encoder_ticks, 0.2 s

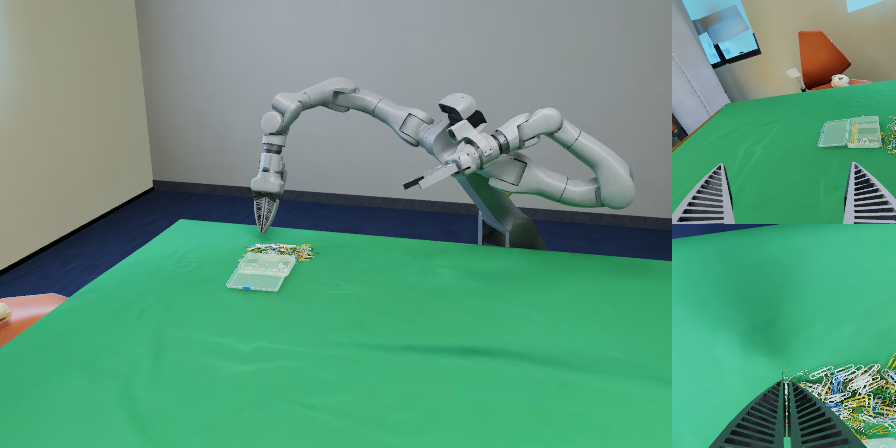R joints 74 -48 -120 -92 -93 61 -26, 587 -172 48, 24 29 -93, -77 64 0, 2. L joints 119 33 -156 -164 -153 60 17, 289 282 289, 93 -1 -36, -13 -94 -31, 119. Camera 1015 1689 754, -32 -88 -34, -94 34 0
2887,1502,680,996,994,2740,1750,2,3404,2426,278,184,312,2727,2240,119

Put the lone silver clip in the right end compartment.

2890,1523,698,1008,1044,2760,1800,0,3404,2426,278,184,312,2727,2240,119
